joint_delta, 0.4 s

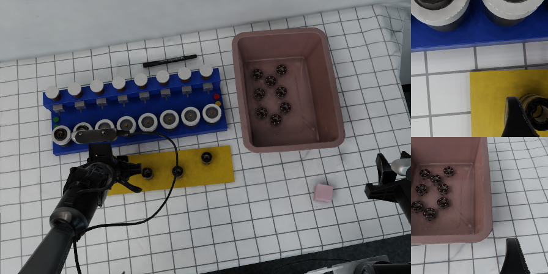R joints -10 32 -32 3 39 -4, 209 -330 234, 82 -12 -56, -13 -99 1, 37. L joints -19 97 -52 10 25 -20, 355 197 61, 40 -6 -92, -15 -99 0, 34. Camera 99 40 953, 29 -6 -95, -21 -98 0

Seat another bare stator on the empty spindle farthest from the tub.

R500500500500500500501 L496499506500486499500
